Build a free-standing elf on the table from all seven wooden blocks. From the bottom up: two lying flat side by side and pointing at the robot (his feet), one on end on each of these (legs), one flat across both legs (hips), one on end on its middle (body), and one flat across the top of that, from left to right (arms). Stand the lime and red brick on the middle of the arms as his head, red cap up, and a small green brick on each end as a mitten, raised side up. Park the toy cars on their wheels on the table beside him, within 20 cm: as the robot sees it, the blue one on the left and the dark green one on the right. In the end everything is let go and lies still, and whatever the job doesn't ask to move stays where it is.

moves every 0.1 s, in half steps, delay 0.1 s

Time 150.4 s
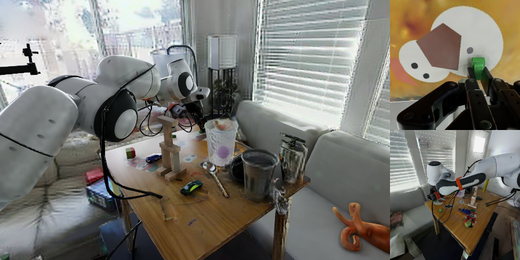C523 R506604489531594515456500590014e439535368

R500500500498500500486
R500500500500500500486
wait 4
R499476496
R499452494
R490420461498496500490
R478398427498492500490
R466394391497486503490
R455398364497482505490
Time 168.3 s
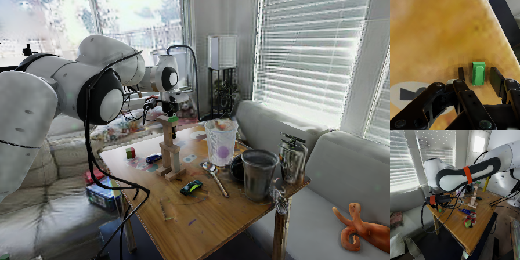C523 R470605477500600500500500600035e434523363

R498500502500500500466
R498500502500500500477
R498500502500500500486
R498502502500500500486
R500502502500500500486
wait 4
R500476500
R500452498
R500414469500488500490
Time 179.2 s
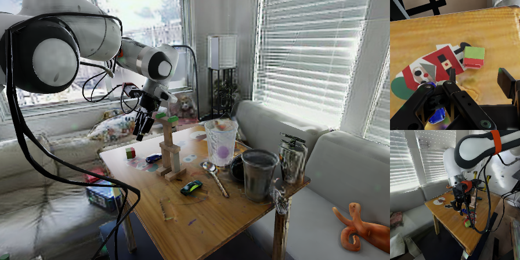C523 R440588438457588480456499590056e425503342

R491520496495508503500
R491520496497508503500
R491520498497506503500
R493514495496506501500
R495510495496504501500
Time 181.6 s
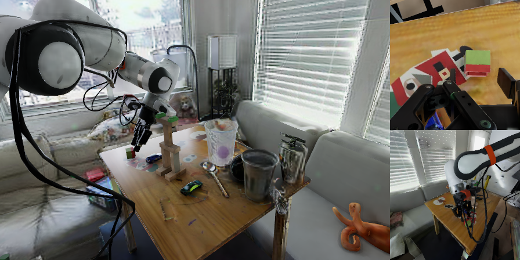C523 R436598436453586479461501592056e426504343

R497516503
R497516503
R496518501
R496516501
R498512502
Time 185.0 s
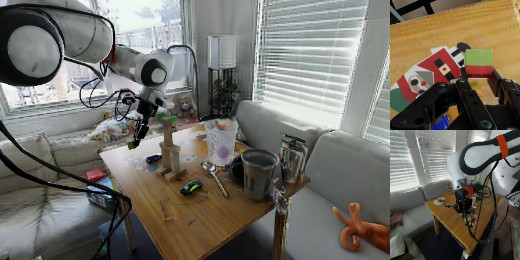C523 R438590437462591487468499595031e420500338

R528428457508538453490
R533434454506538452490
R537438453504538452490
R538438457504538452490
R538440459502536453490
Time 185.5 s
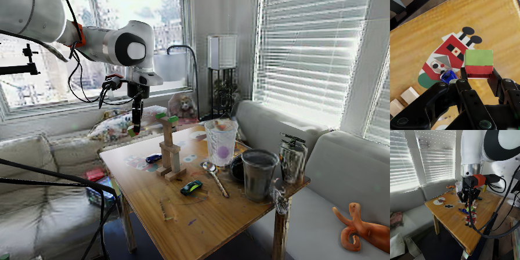C523 R444575432486599498487500599031e404493325

R538440459500536453490
R537438461500536453490
R538438465498536451490
R540438465498536451490
R540440465494536452490
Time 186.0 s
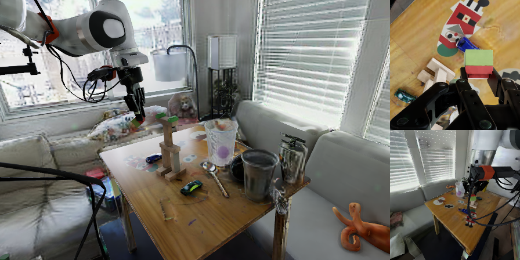C523 R451562426514599498508500600031e394492317

R541440461492536455490
R544438458488538455490
R546434457487538458490
R547432461485538458490
R549430463485536458490
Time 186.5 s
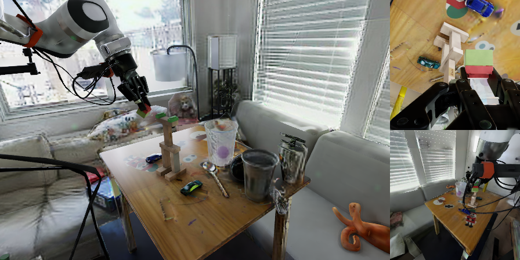C523 R458551419541591488527500596031e389492314

R552434464483536461490
R552438466483536461490
R558452465482536463490
R564464466482536463490
R549480479487528476490
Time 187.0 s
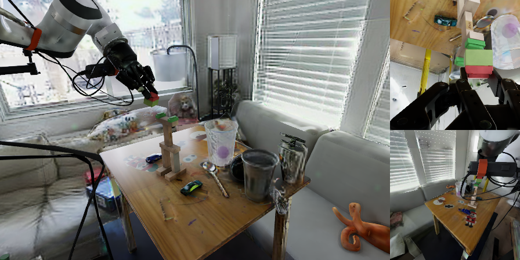C523 R467540410559574469546500589031e390492317

R545498482487526478490
R542508485488524480490
R539512483488524480490
R529512492491516486490
R518516500492514490490
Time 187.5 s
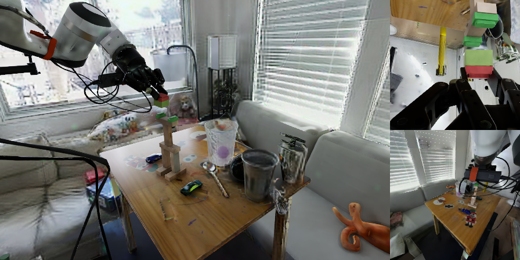C523 R474540404564561454558501581031e395492322

R511516504494514489490
R506516507494514489490
R506518509494512491490
R506518511494512491490
R506516511494510493490
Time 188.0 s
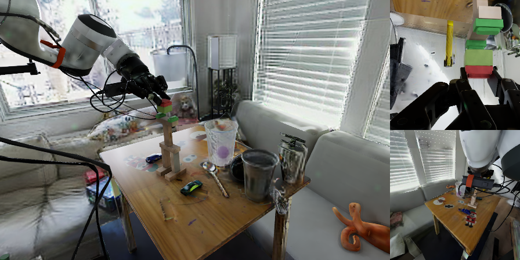C523 R476544403564554446564501577031e400493326

R506516511494510493490
R504512511497508495490
R503506512499506496490
R501500512
R501496512
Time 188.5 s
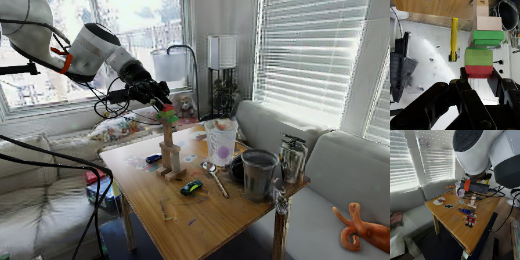C523 R477547402564550442567501575031e404494329

R499494513
R498496511
R500498510
R502500508
R503502503
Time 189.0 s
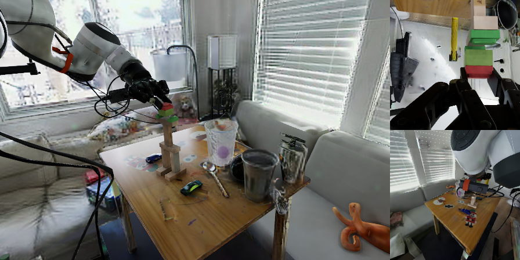C523 R476546403564550442567500574031e405494330

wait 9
R500504498
R500510498
R500516498
R500522498
R500522498
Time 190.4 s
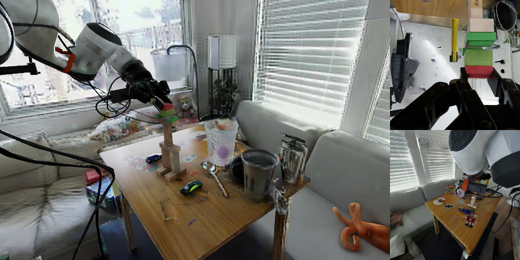C523 R477547404564550441568500574031e407495331

R500518500
R500516502
R500514502
R500514502
R500514502
R501512504
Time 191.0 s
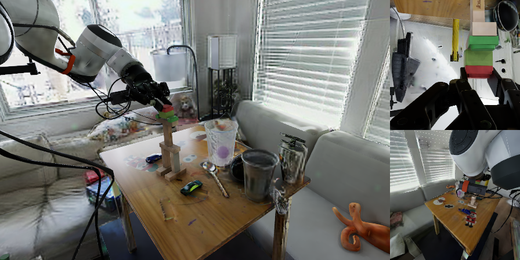C523 R476548403563550441568500573031e407495331

R501510504
R501506506
R501504504
hold
hold
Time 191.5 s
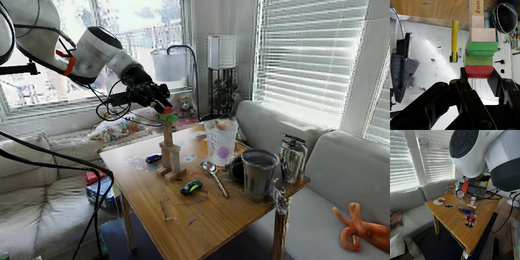C523 R476549404564550441568500574031e407495331

hold
R500500500500502500529
R500500498500502500529
R500500498500500500529
R500498498500500500520
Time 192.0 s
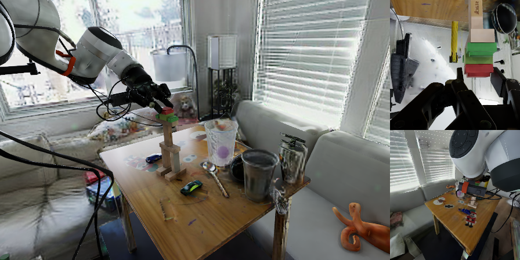C523 R476549404564550442568500574045e407495331

R500498498500500500510
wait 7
R491492506
R484486514
R465472530
R450460545
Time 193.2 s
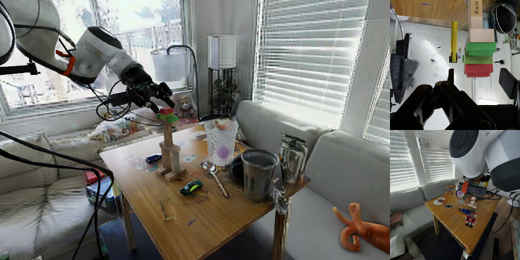C523 R476549405564550442567500574060e407495332

R436430557
R433408568
R444396563
R457394558497504505500
R478428541497504507500
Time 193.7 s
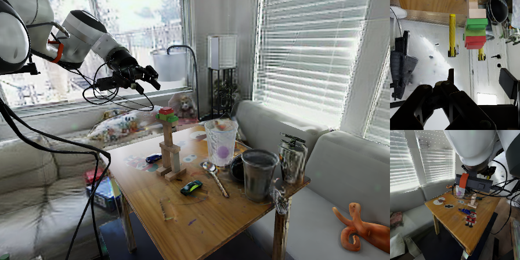C523 R465534412566549443566497575060e408496336

R492464528496504509500
R502492518495504507500
R505502513495504505500
R502502510495502503500
R500498508
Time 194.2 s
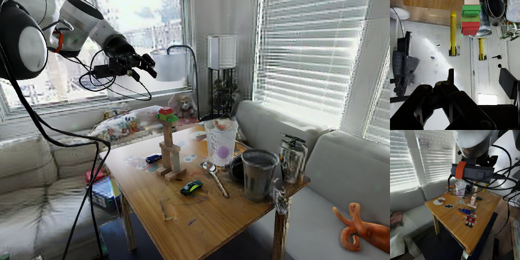C523 R463528415564550442567498574060e410499341

R498498509
R497498507
R499498504
hold
hold
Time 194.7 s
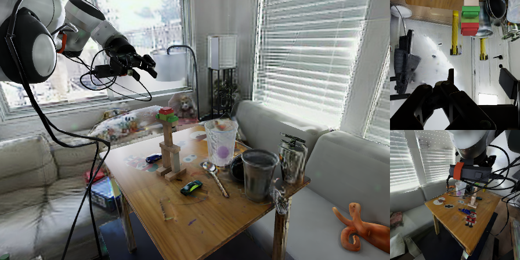C523 R463528417564550441568500573060e412500344

hold
hold
hold
hold
hold
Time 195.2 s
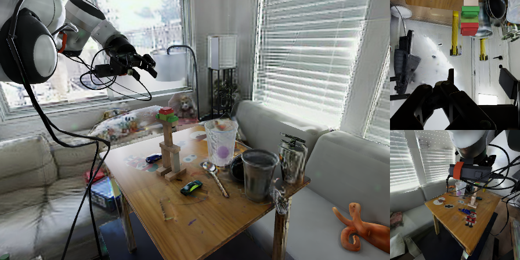C523 R463527417563550441568500574060e412500344

hold
hold
hold
hold
hold
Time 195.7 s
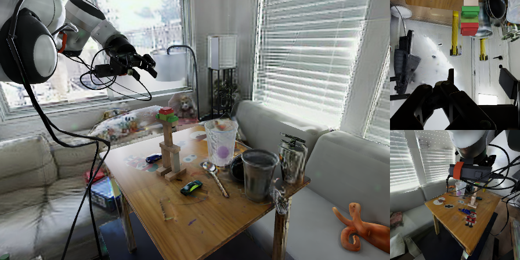C523 R463527417563550441568500574060e412500344

hold
hold
hold
hold
hold
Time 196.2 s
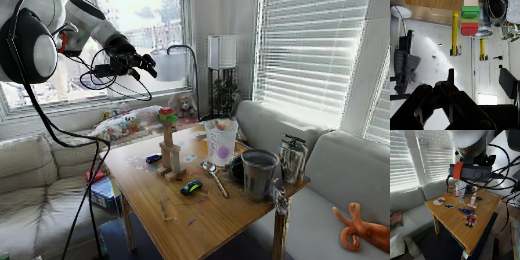C523 R463527417563550441568500574060e412500344

done
